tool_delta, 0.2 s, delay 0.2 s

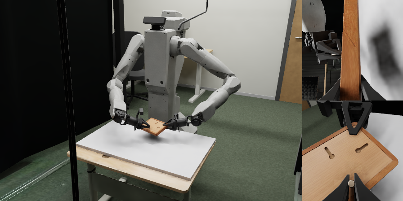R -19 774 1623, 91 38 16, 10 17 -98, 7. L 91 778 1634, -97 24 5, 24 96 15, 22. Camera 871, 0 34 94, 100 0 0

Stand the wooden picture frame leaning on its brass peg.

R500499500501500500544 L500501500500500500490
